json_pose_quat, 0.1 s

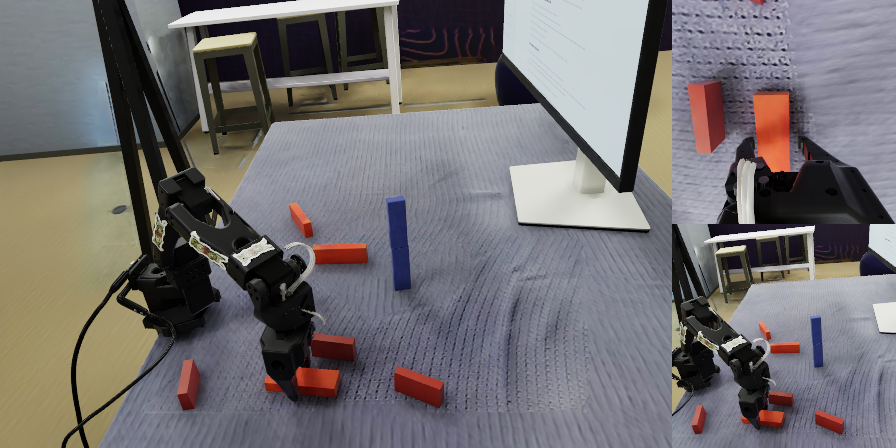R 195 -119 15, -1 0 -100, -4 -100 0, 39. Camera 385 -541 483, -23 84 -50, 97 20 -12
{"arm": {"position": [0.195, -0.119, 0.015], "rotation": [0.002, -1.000, 0.020, 0.005], "gripper": 0.039}}

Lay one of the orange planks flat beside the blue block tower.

{"arm": {"position": [0.197, -0.114, 0.016], "rotation": [0.003, -1.000, 0.017, 0.006], "gripper": 0.000}}
